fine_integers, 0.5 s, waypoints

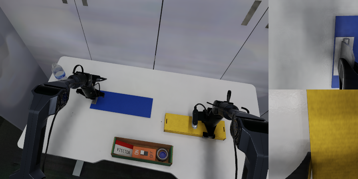R 424 -298 24, 0 0 -100, 100 2 0, 91. L 475 300 26, 9 0 -100, 2 -100 0, 3. Camera 17 -16 958, 51 10 -85, 19 -98 0
42391,-29797,2432,21964,22432,4,9073,47466,30040,2607,31363,295,1417,291

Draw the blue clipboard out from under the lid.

42457,-26362,2623,21988,22391,70,7822,47466,30025,2608,31363,293,1417,0
